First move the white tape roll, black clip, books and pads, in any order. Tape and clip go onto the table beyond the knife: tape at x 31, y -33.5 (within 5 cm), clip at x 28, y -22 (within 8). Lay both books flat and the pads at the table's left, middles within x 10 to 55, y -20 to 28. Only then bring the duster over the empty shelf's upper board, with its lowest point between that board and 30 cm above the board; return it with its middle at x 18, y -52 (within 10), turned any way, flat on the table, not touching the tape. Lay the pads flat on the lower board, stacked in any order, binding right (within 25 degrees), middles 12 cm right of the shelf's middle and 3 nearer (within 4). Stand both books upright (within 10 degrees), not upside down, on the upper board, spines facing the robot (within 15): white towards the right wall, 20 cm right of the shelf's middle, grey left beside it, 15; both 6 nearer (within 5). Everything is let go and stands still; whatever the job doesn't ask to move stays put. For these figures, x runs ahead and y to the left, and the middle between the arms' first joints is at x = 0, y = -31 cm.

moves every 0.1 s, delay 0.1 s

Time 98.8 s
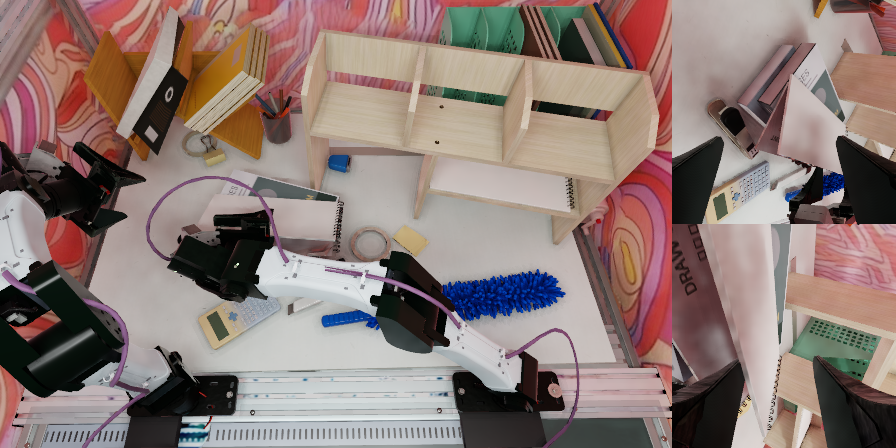C560 R465677353496548588507412548062 L400662361527564572559430540094

R503516467491500499500
R500510461492499499500
R501502464494497499500
R504495472496497500500
R518493487497497499500
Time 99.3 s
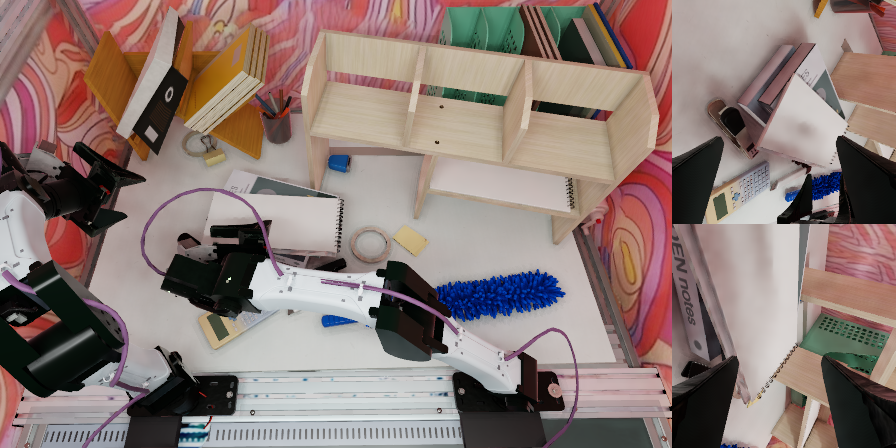C560 R464678345495550586507414551069 L400662361527564572559430540094

R532488500498497499500
R541481508
R541474514500497504500
R534477515500498505500
R534485514500497504500
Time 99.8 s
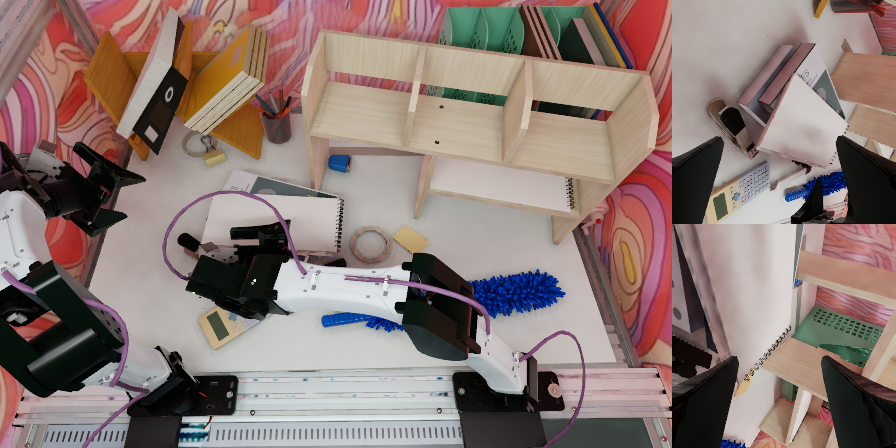C560 R476675346496550587502413550069 L400662361527564572559430540094

R534493511500496502500
R537498509499495500500
R539495510499495501500
R539493512499495503500
R539494511499495503500
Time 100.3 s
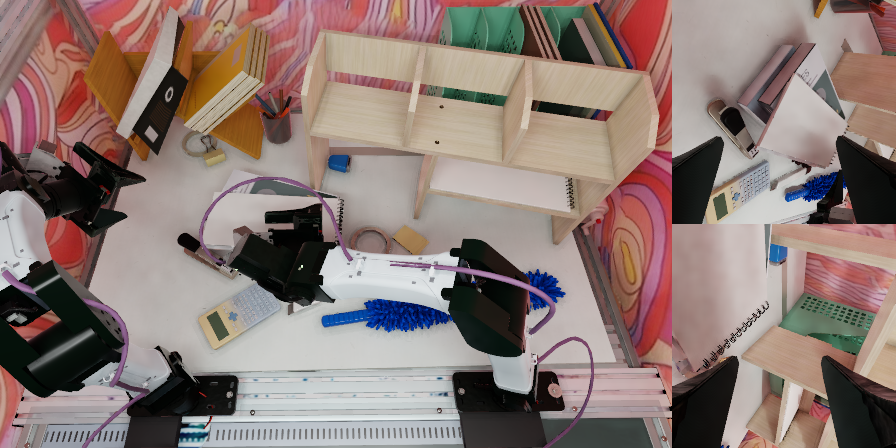C560 R491672352497546589501411546069 L400662361527564572559430540094

R539496510500495503500
R538499509500495503500
R537501508500494502500
R537502508500494503500
R538502508501494503500
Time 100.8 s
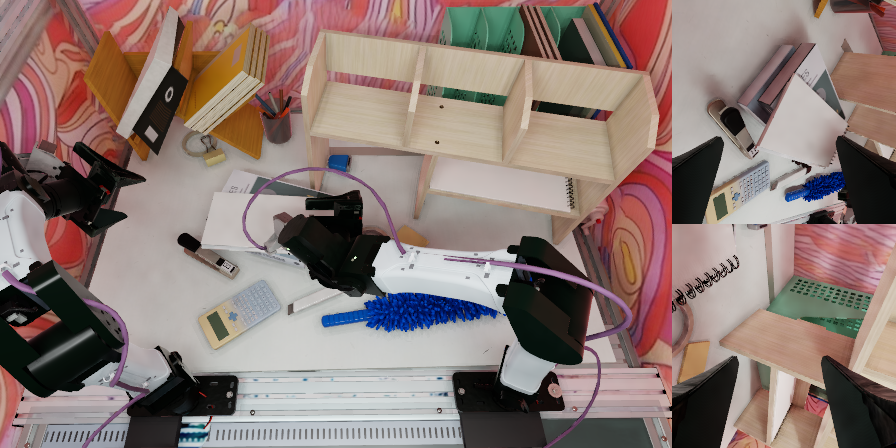C560 R511669359498542591501409542069 L400662361527564572559430540094

R537503507501493503500
R537504506502493503500
R536504506502493503500
R534505505503493503500
R534505505503493503500
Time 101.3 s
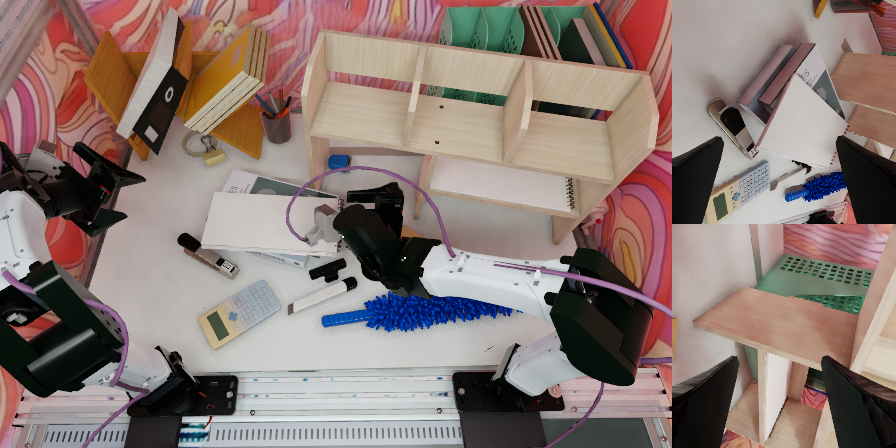C560 R529668363500537593501407537069 L400662361527564572559430540094

R535506504504492503500
R534507503504492503500
R534507501505492503500
R532507499506492503500
R531508498506491503500
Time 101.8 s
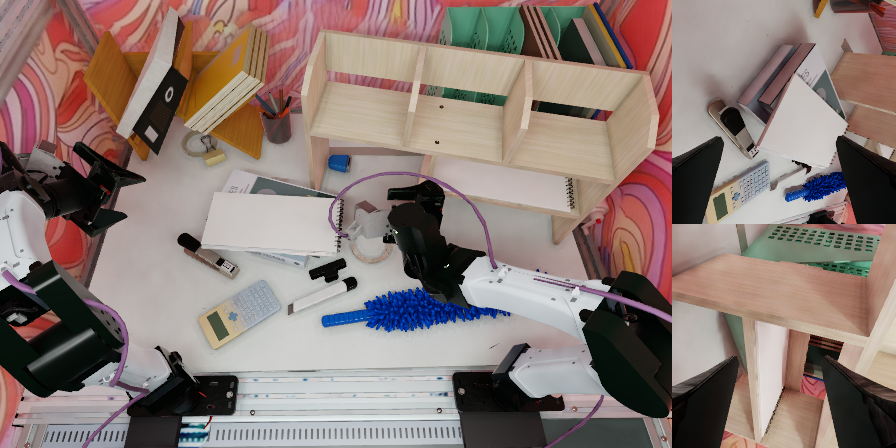C560 R546669365502532595502405532069 L400662361527564572559430540094

R531510496506492502500
R530510495506492502500
R530511493505492501500
R517509494504492502500
R516511492504492502500
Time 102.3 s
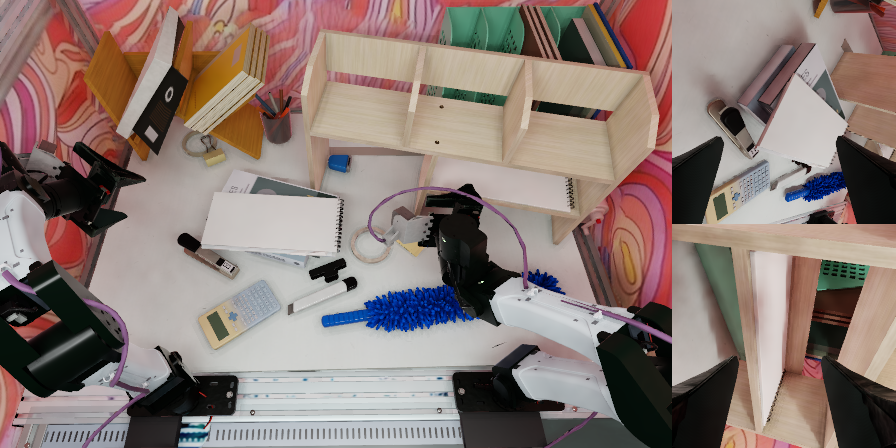C560 R565672364506525597501403525069 L400662361527564572559430540094

R516514490503493501500
R522519487502494501500
R519516488502495501500
R511513489502493502500
R504512490502492502500
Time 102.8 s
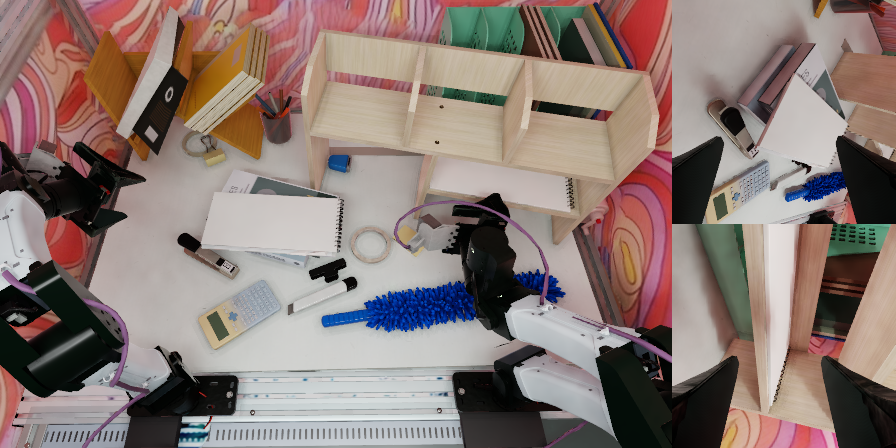C560 R577675361510522597501402522069 L400662361527564572559430540094

R503513490501492502500
R502512491501492502500
R499512492500492502500
R498511492500492502500
R496511493500492502500
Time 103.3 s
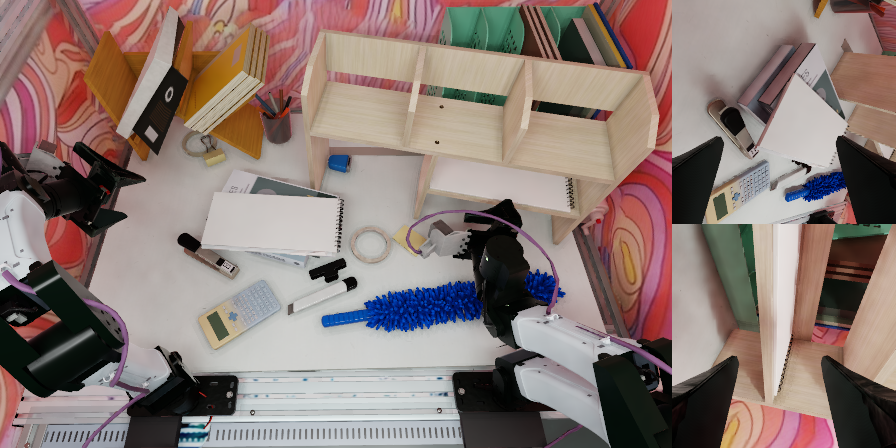C560 R583677359512520597501402520069 L400662361527564572559430540094

R496513492500492502500
R496513492499493502500
R495513493499493502500
R493511494499492502500
R491511495499492502500
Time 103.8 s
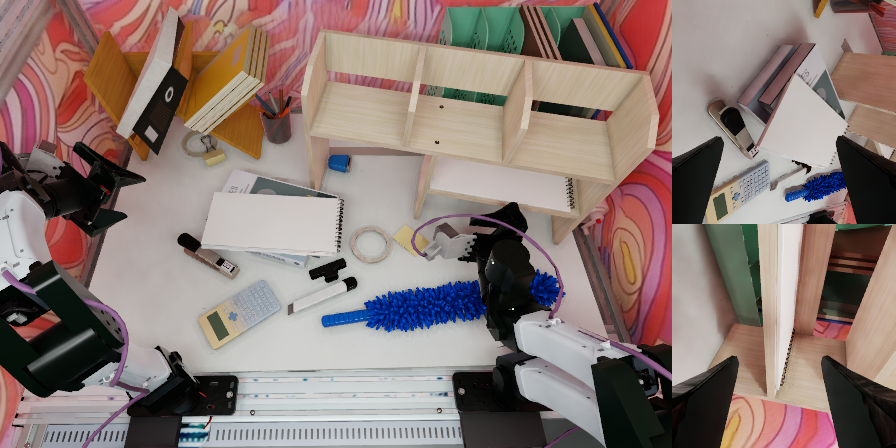C560 R585677358513519597501402519069 L400662361527564572559430540094

R490511495499492502500
R489511495499492502500
R489511495499492502500
R489512495498492502500
R489513495498492502500
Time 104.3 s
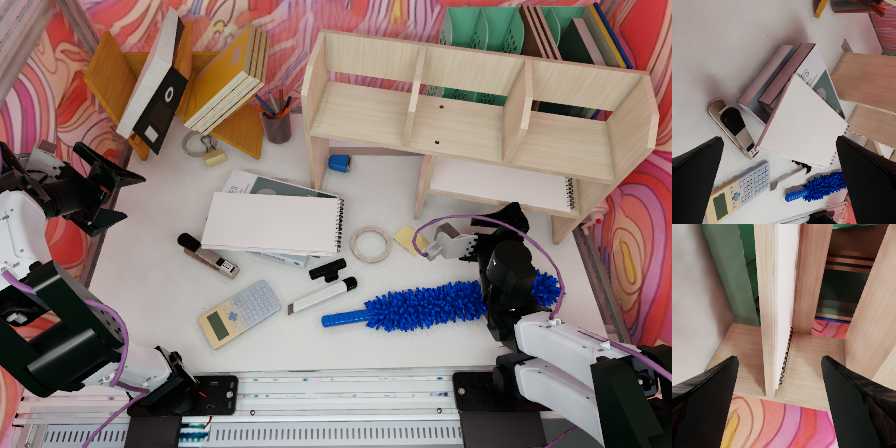C560 R586677358513518598501402518069 L400662361527564572559430540094

R489513495498492502500
R489513495498492502500
R489513495498492502500
R489513495497492502500
R489514495497492502500
R489514495497492502500
R489514495497492502500
R489514495497492502500
R489514495497492502500
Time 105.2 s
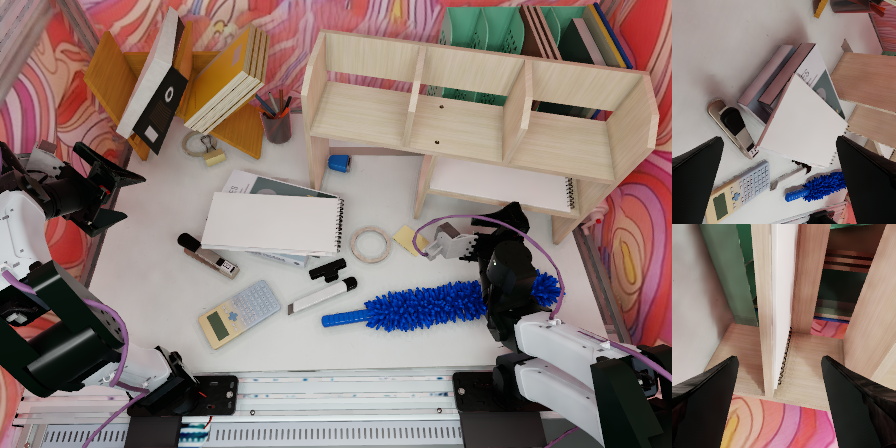C560 R586677358513518598501402518069 L400662361527564572559430540094

R490512496498493502500
R492506498499494502500
R494501500500496502500
R495499501501497502500
R497500500
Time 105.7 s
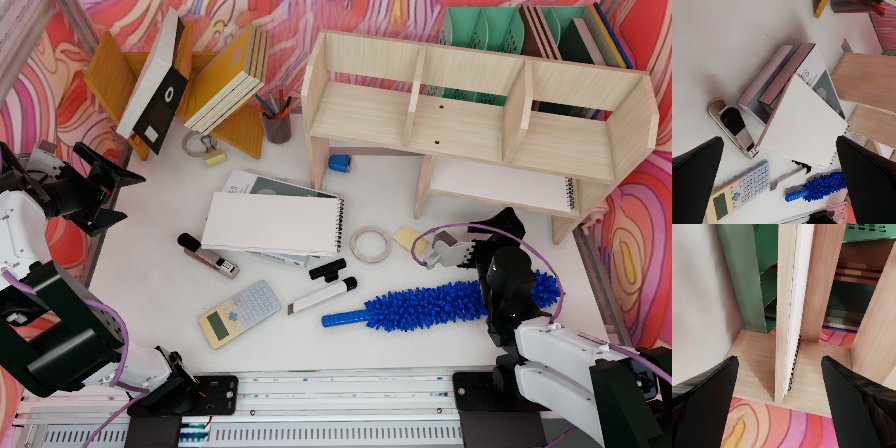C560 R584680357507520598500402520069 L400662361527564572559430540094

R498501500
R498501500
R498501500
hold
R498495514503497501500
R498490528506495501500
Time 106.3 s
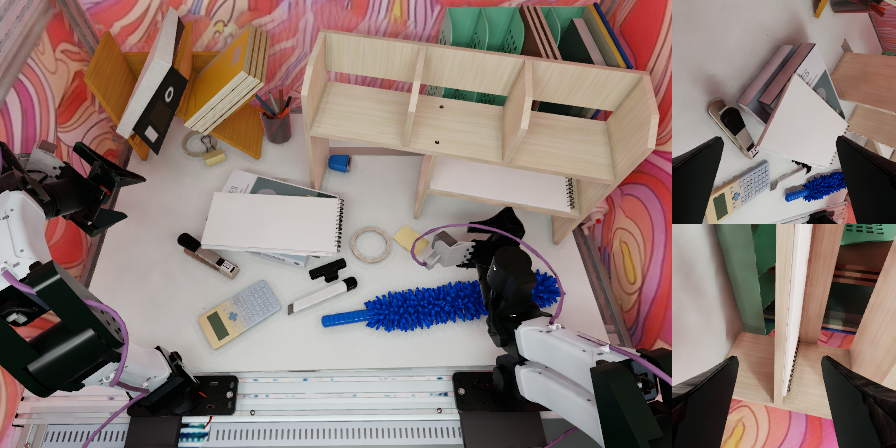C560 R583680357506520598500402520069 L400662361527564572559430540094

R497487532507495501500
R499484541507495501500
R500478546509496501500
R501478538508497501500
R502487539505497501500
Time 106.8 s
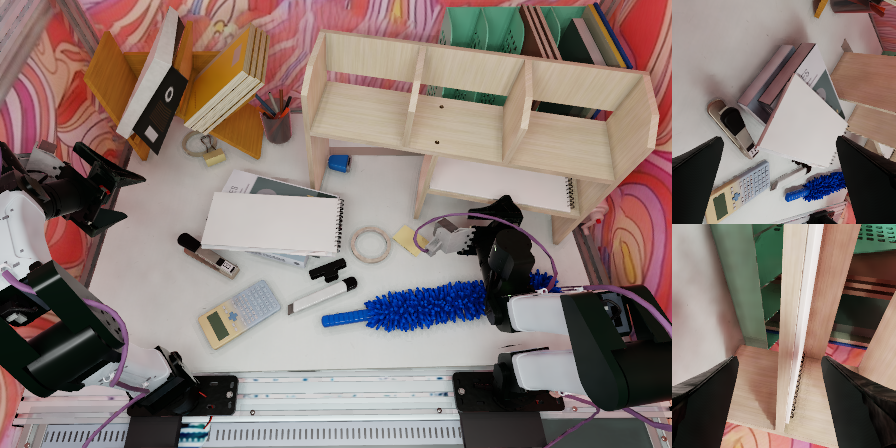C560 R586683369506522597500402522069 L400662361527564572559430540094

R503491539503497501500
R507498545502499501500
R508503544500500501500
R504510528499499501500
R502515515497499501500
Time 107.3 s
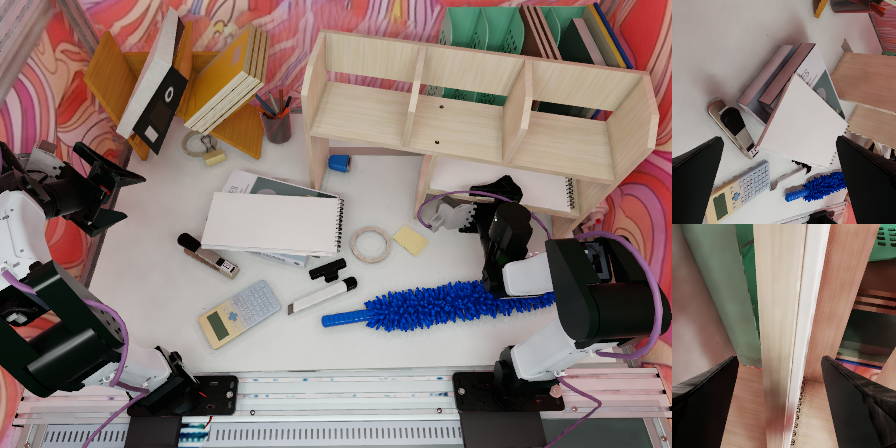C560 R589685381506524597502403524069 L400662361527564572559430540094

R499520505496499501500
R498523503495499502500
R499531500492499502500
R499539498489500502500
R499540489488500502500
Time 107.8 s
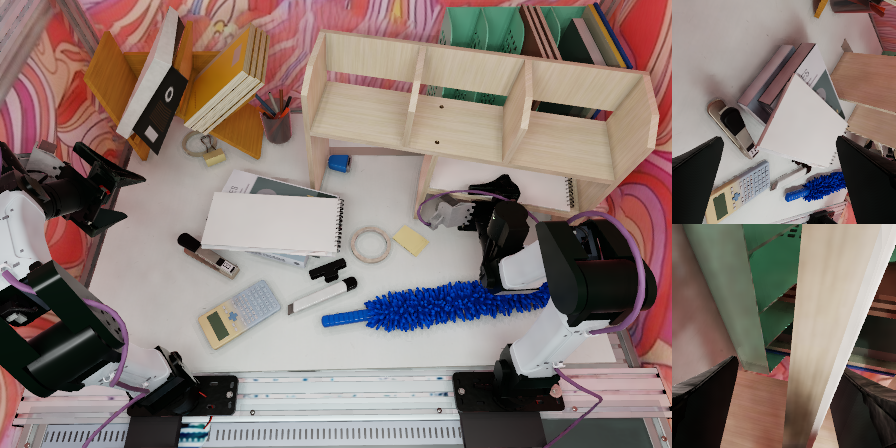C560 R590687382506522597501403522070 L400662361527564572559430540094

R498540481486501501500
R497540472485501501500
R496541464484501501500
R495541459484501501500
R494541458483502502500
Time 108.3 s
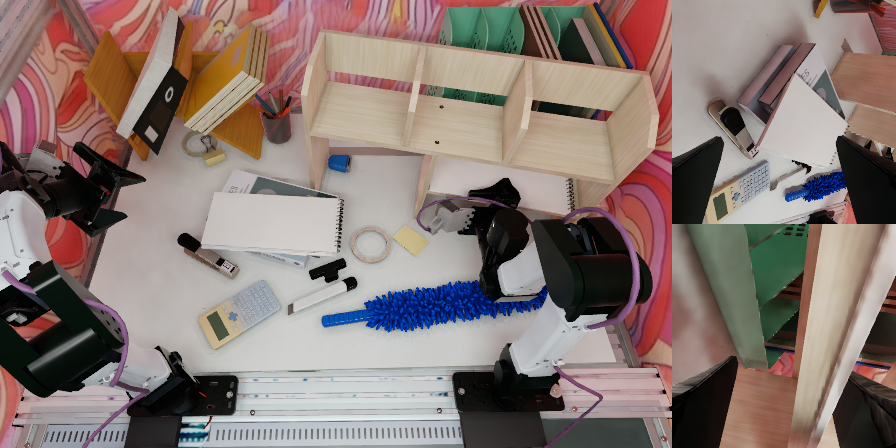C560 R589688379506520598500402520070 L400662361527564572559430540094

R493542458482501502500
R493543457481501501500
R495532467484500501500
R496521477488500500500
R498512486491500500500
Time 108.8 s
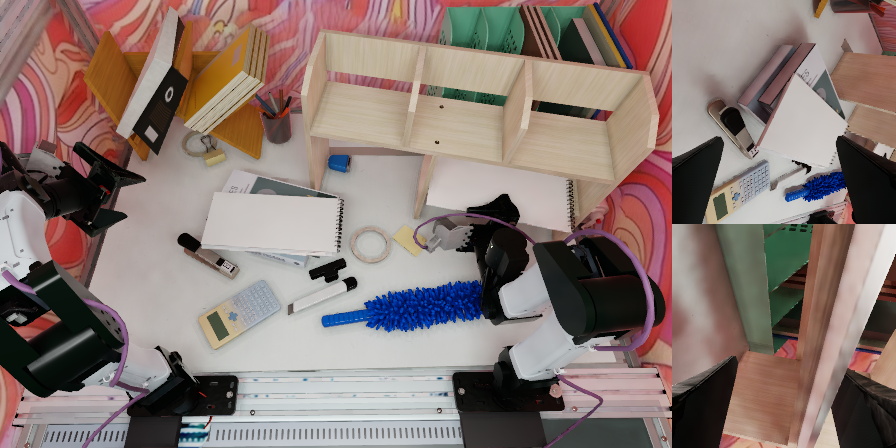C560 R587688369506521598500402521071 L400662361527564572559430540094

R498503490494501500500
R497491491496501501500
R497480491499501501500
R495468490501500502500
R495464490501500502500
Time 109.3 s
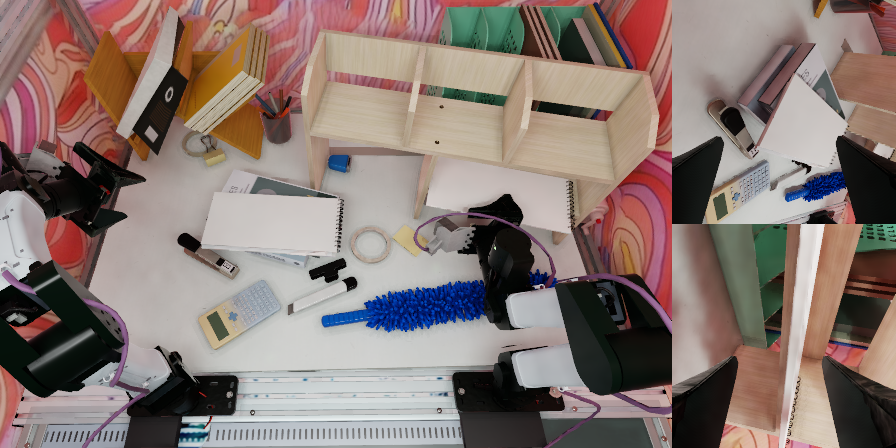C560 R586681366506520598500402520070 L400662361527564572559430540094

R495480493
R497494499496501501500
R498508502494501501500
R499508503495501501500
R499501504
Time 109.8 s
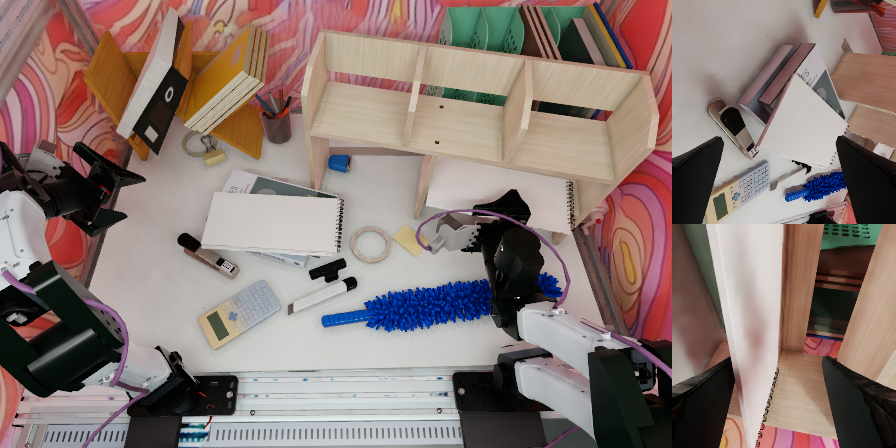C560 R585674363505519598500402519070 L400662361527564572559430540094

R498498504
R498498504
R498498504
R499498504
R499498504
R498497504
R498498504
R498498504
R498497504
R499497504
R499497504
R498497504
R498497504
R499497504
R498497504
R498497504
R498497504
R498497504
R498497504
R498497504
R499497504499501502460
R499497504500501502460
R499497504500501501460
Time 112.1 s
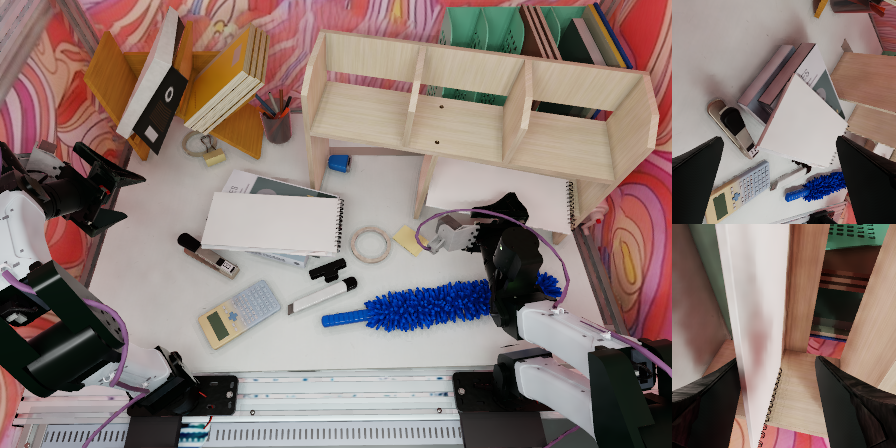C560 R585675363505520598500402520045 L400662361527564572559430540094

R499496503501500501468
R499495503501500501472
R499493503502500501488
R499500501499500500495
R499500501499499499495
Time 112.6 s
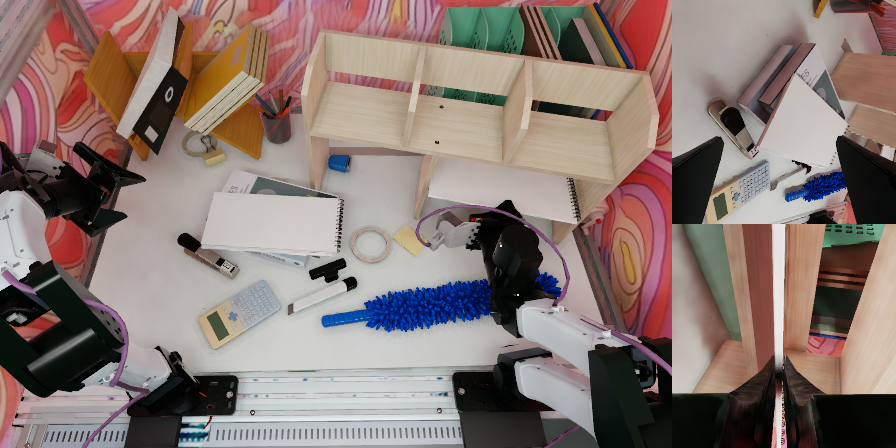C560 R585674364506519598502402519005 L400662361527564572559430540094

R498500501499499499495
R499503492496499500495
R500505482492498500495
R499500475493497500495
R498497472494496500496
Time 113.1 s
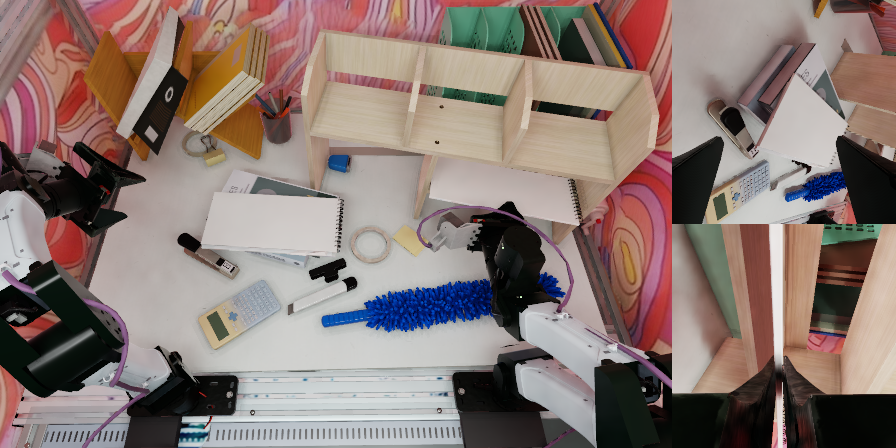C560 R586673361506520598503402520005 L400662361527564572559430540094

R496500469495495500496
R493505467494493499496
R493510463493492499496
R494515461493492499496
R501515460494496499496
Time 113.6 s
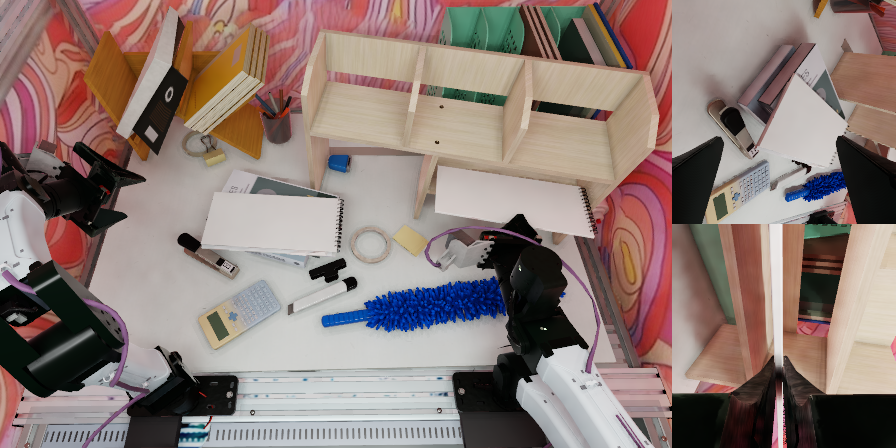C560 R585666349502519598503402519005 L400662361527564572559430540094

R506513460495501499496
R499504473499504502496
R492496484502506504496
R484492493503508506496
R483485496505510508496
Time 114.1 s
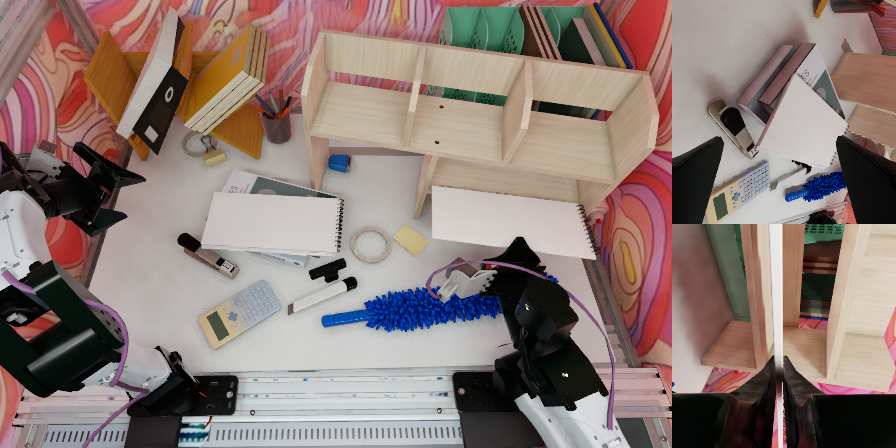C560 R579667338495519598503402519005 L400662361527564572559430540094

R481482497506513509496
R479477497508514511496
R487472498510514513496
R485473500510512514496
R481475502509511514496
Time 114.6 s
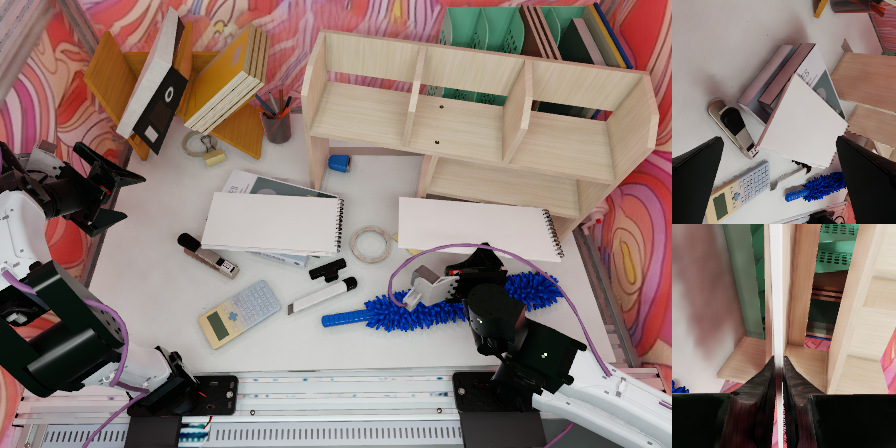C560 R567669337495523597502403523005 L400662361527564572559430540094

R475479502507508512496
R465485504505504510496
R464488505505504510496
R468487505505505510496
R464487505505505509496
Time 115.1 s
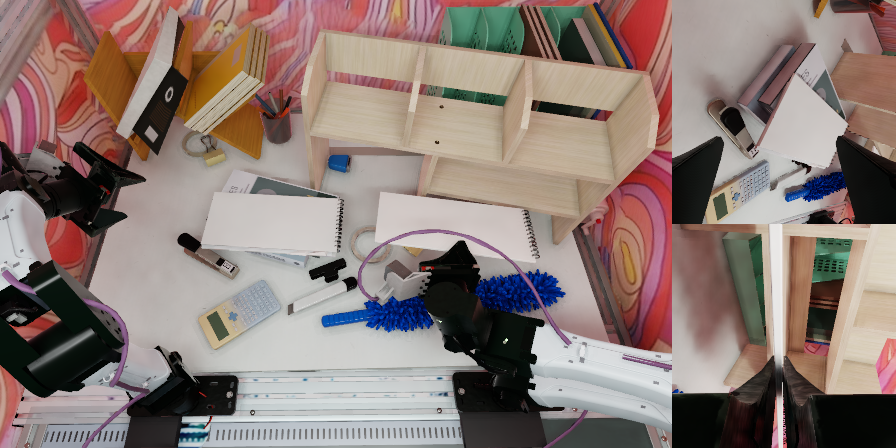C560 R553669338497522597503403522005 L400662361527564572559430540094

R462487505504505508496
R461489505503505506496
R460492505502505504496
R461494504502504503496
R461496504501504501496
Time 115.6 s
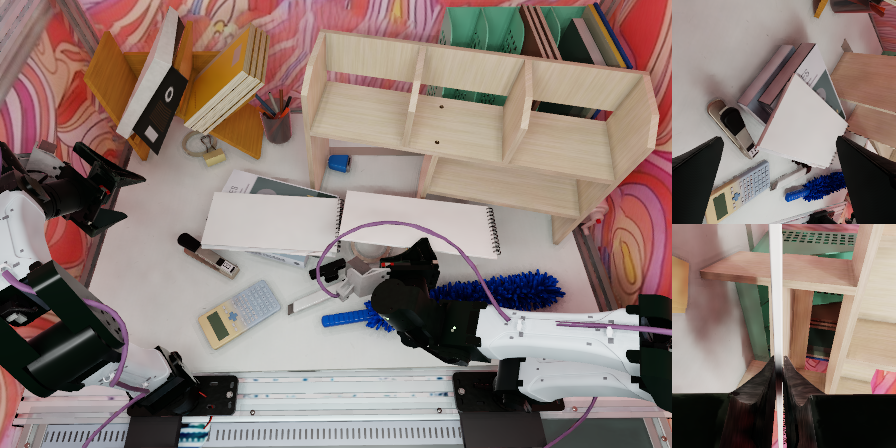C560 R537669339496524597504403524005 L400662361527564572559430540094

R475496502501504500496
R475496503500504499496
R474496504499504499496
R465497505498503497496
R473498504498502497496
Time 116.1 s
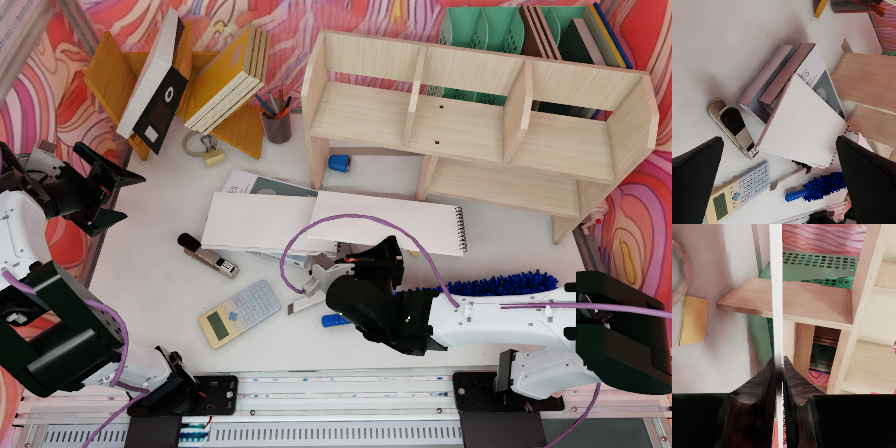C560 R522670341496527596504404527005 L400662361527564572559430540094

R473498504497502497496
R471497505496501497496
R461496506494501498496
R472498504495500498496
R474499503495500497496
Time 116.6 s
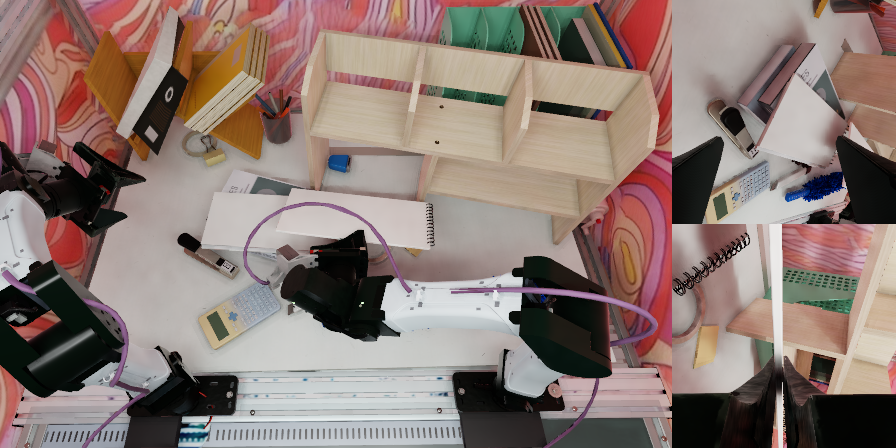C560 R507670344497532595503405532005 L400662361527564572559430540094

R474499504494500496496
R465497506494501497496
R460496507494501498496
R463496506493501498496
R470497505494501497496
